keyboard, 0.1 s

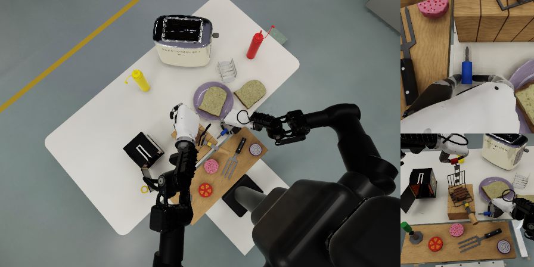R 114 938 180, -43 80 -42, -69 1 73, 15, tips -21 120 183, -23 160 203, -34 117 152, -55 123 145, -76 129 139. L -66 692 159, -30 94 16, 45 -1 90, 27, tips 20 132 171, 22 194 183, 30 145 130, 52 150 125, 74 154 119. Camera 953, 0 98 18, 100 0 0

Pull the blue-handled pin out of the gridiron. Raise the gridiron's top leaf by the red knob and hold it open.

R> f3 x15 L> x27
